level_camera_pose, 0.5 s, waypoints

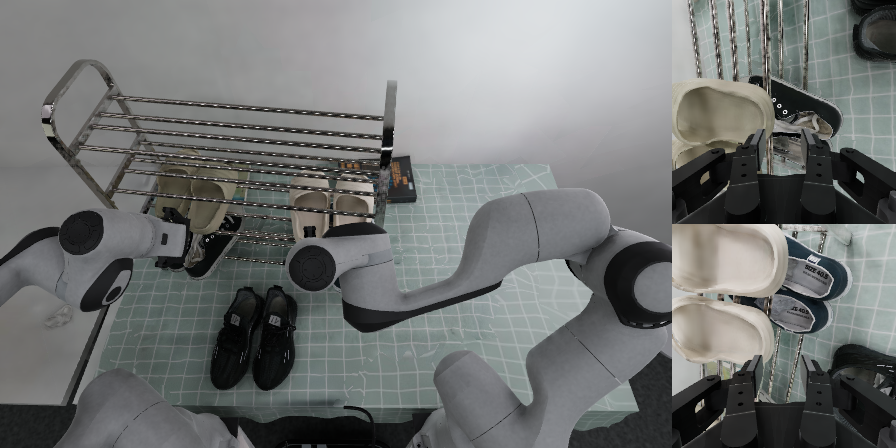R -68 799 442, -8 84 54, 5 54 -84, 35. L -375 792 486, 8 86 50, -12 50 -86, 33. Camera 1091, -1 83 55, 100 1 0
R483700361492584554505554416035 L406698372508586550488550414033

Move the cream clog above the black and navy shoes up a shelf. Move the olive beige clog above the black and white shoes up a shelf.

R482712373494569572505572431035 L408711384509572569490569428033
